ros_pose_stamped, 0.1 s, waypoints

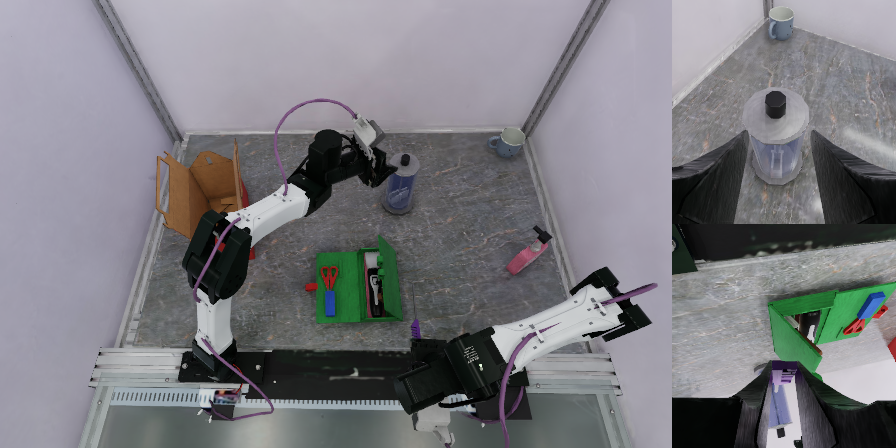R 23 -140 150, 24 21 -95, 1 98 22, 17. L 444 -94 234, 49 -86 -13, -87 -49 1, 50. Camera -153 -5 970, 50 4 -87, 2 -100 -4
right_pose: {position: {x: 0.0234, y: -0.1404, z: 0.1504}, orientation: {x: 0.019, y: 0.987, z: 0.108, w: 0.119}}
right_gripper: {position: 0.0173}
left_pose: {position: {x: 0.4443, y: -0.0942, z: 0.2341}, orientation: {x: 0.651, y: -0.377, z: 0.567, w: 0.335}}
left_gripper: {position: 0.0499}

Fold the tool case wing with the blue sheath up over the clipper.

right_pose: {position: {x: 0.0071, y: -0.1207, z: 0.1564}, orientation: {x: -0.004, y: 0.985, z: 0.124, w: 0.124}}
right_gripper: {position: 0.0000}
left_pose: {position: {x: 0.4453, y: -0.0949, z: 0.2314}, orientation: {x: 0.652, y: -0.377, z: 0.569, w: 0.332}}
left_gripper: {position: 0.0498}
